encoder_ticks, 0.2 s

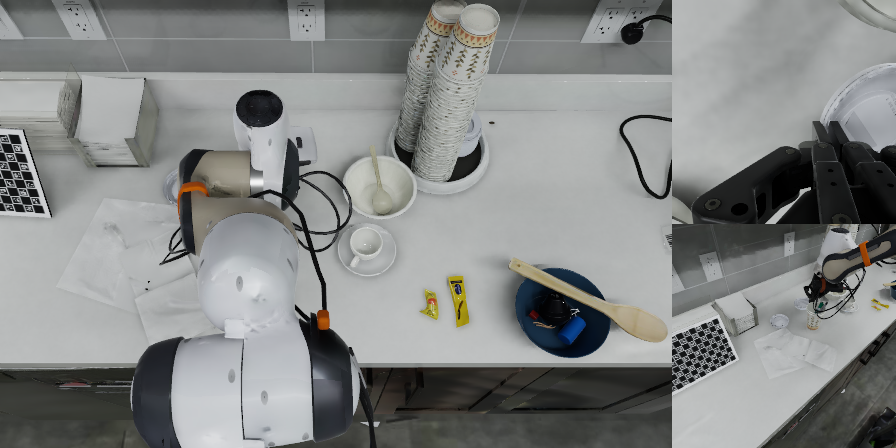R joints 2 30 1 -98 1 141 37, 716 49 71, 18 4 -98, 55 82 13, 6. Camera 122 -73 1075, 46 -1 -89, 0 -100 1
2076,2390,2062,930,2061,3647,2473,6

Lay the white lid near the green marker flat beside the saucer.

2040,2350,2071,856,2099,3712,2438,0
